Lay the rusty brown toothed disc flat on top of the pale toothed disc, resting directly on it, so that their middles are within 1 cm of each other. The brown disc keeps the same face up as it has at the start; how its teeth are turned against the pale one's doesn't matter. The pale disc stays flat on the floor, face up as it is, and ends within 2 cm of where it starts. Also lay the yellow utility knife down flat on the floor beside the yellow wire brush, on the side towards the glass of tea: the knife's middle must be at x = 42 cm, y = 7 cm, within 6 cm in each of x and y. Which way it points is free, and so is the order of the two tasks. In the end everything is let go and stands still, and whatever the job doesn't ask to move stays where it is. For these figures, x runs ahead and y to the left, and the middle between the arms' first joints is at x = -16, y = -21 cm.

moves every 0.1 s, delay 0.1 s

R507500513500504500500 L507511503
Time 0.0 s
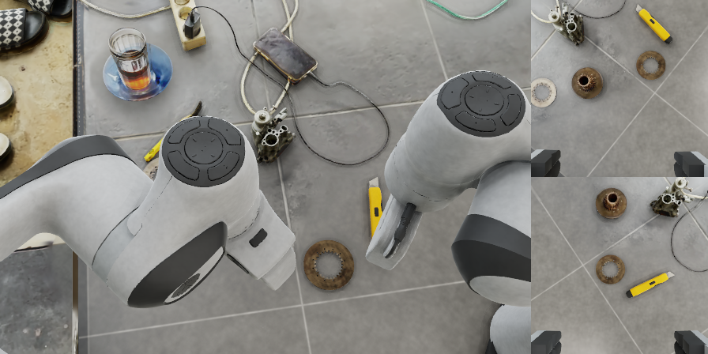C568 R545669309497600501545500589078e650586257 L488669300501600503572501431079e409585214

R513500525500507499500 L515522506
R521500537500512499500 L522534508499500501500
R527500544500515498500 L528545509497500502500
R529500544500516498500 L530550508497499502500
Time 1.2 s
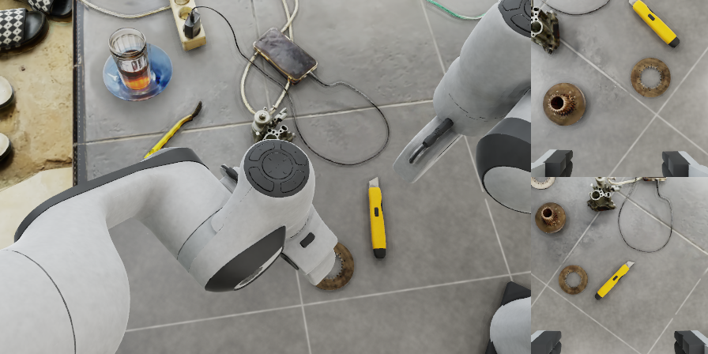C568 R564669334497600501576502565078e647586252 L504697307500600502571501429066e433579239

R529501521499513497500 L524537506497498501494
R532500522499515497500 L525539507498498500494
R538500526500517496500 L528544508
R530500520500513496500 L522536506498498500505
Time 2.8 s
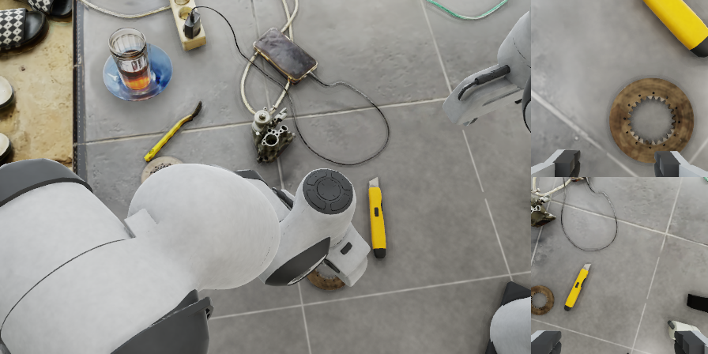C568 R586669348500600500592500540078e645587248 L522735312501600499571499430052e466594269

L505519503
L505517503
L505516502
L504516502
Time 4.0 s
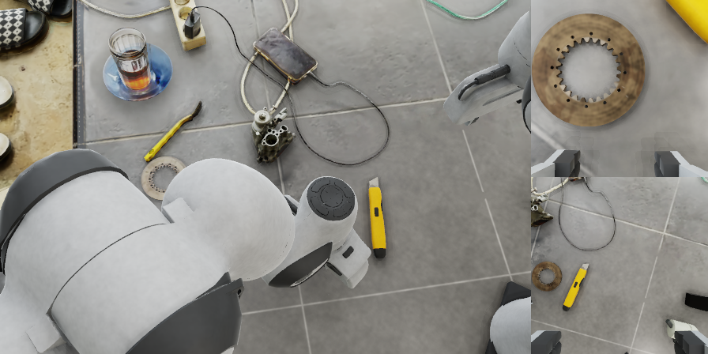C568 R586669348500600501592500540078e644587248 L523742313500600499572499430052e471599273

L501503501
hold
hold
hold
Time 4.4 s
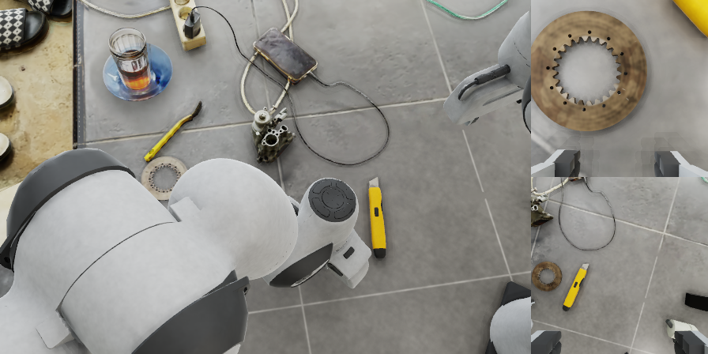C568 R586669348500600501592500540078e644587248 L524743313500600499572500430052e472600274

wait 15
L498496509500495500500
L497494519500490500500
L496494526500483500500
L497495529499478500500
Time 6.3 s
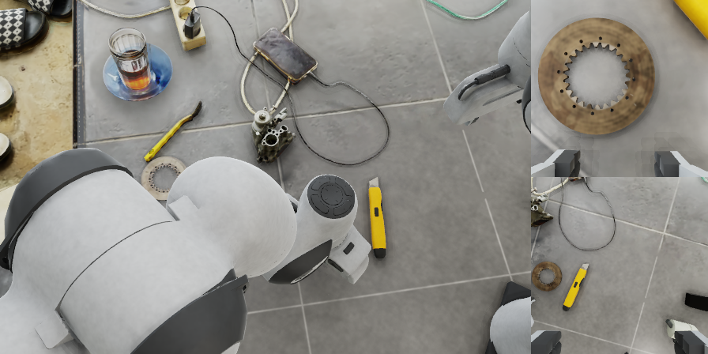C568 R586669348500600501592500540078e644587248 L523742318500600501578501438052e471600274

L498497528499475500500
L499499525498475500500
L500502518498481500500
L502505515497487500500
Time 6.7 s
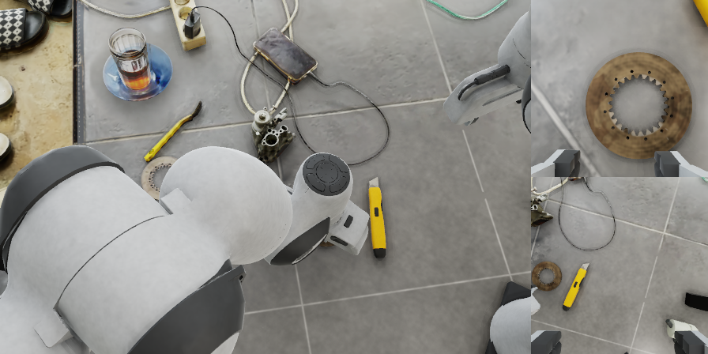C568 R586669348500600500592499540078e644587248 L521740325500600502589501455052e471600274

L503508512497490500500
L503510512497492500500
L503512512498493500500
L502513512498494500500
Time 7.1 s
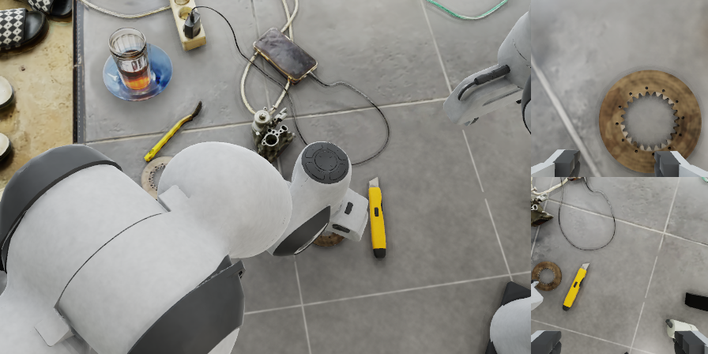C568 R586669348500600500592499540078e644587248 L521739328500600502592501461052e471600275

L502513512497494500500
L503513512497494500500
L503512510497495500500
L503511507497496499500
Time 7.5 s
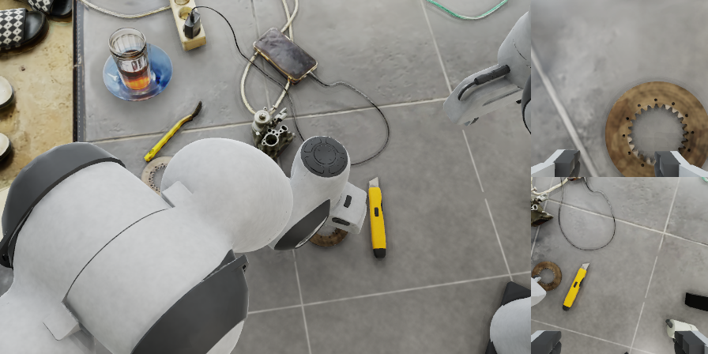C568 R586669348500600500592499540078e644587248 L521740331499600502594501465052e471601276

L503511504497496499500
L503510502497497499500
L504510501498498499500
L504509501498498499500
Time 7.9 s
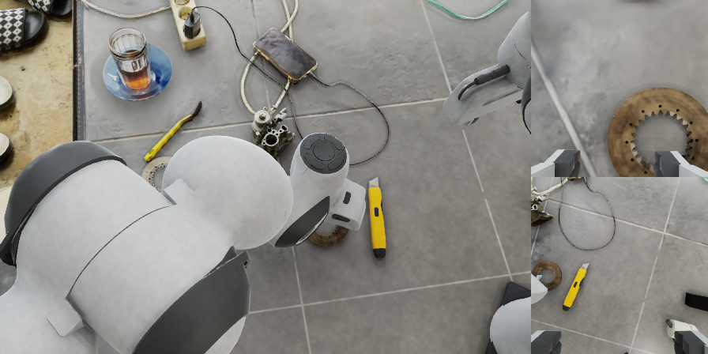C568 R586669348500600500592499540078e644587248 L520740332500600502594501466052e472602277

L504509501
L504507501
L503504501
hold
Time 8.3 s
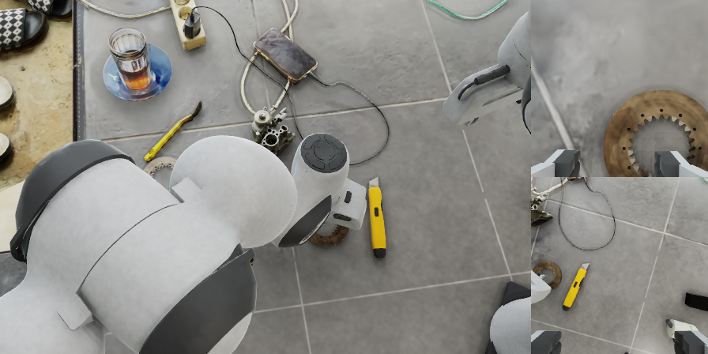C568 R586669348500600500592499540078e644587248 L522743332500600500595500468052e473603278

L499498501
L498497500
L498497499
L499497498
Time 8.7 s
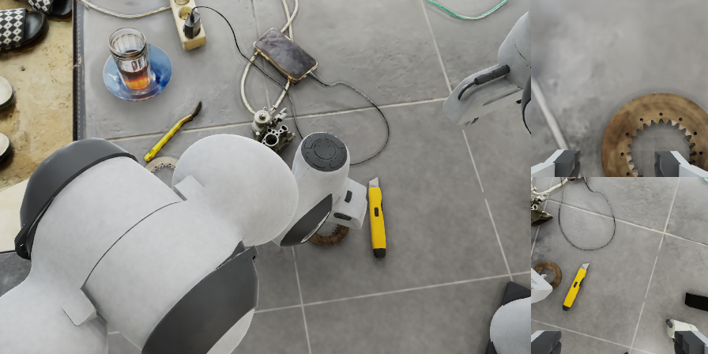C568 R586669348500600500592499540078e644587248 L522743333500600500595500467052e473604279

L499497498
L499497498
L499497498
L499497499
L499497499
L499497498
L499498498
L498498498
